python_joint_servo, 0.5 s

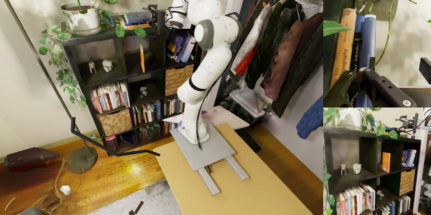R joints 13 -22 -16 -130 104 133 -30, 605 89 830, 73 68 3, -4 0 100, 68. Camera -646 505 1211, 65 -29 -70, -40 -92 0
arm.servo_j([0.219, -0.389, -0.273, -2.264, 1.816, 2.329, -0.532])
arm.gripper.move(0.068)

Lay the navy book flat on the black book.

arm.servo_j([0.226, -0.298, -0.275, -2.197, 1.809, 2.315, -0.494])
